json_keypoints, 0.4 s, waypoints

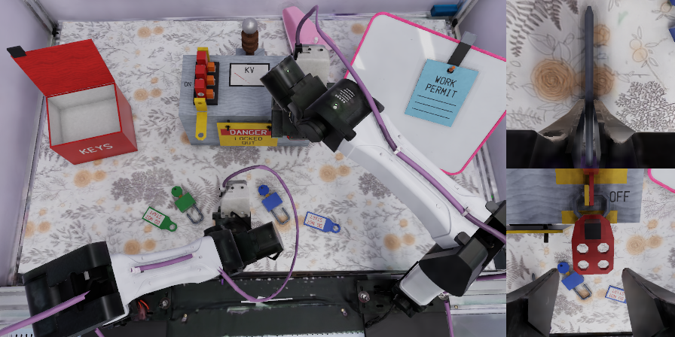R 331 -73 220, 54 -2 -84, -4 -100 0, 61. L 158 63 18, 58 1 -81, 1 -100 0, 6. Camera 22 27 893, 31 -1 -95, -3 -100 0
{"right": {"points": [265.4, -70.5, 320.2, 332.1, -32.4, 219.4, 329.2, -113.7, 219.6]}, "left": {"points": [88.1, 61.9, 115.4, 158.3, 49.8, 17.9, 157.9, 76.2, 18.0]}}

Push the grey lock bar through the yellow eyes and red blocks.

{"right": {"points": [265.4, -70.4, 320.3, 332.0, -32.4, 219.5, 329.2, -113.7, 219.7]}, "left": {"points": [89.9, 63.0, 158.2, 159.9, 53.4, 60.7, 159.7, 73.4, 60.6]}}
